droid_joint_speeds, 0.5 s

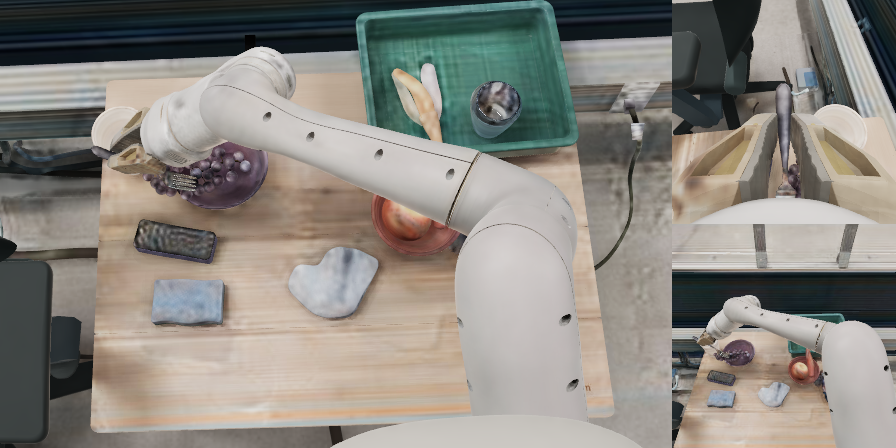R joints 5 55 63 60 -19 46 -34, 665 301 217, 10 72 -68, 99 -17 -3, 12. Camera 167 56 1322, 31 -4 -95, -12 -99 0

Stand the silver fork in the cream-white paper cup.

[0.29, 0.04, -0.28, -0.38, 0.38, -0.41, -0.13, 1.00]
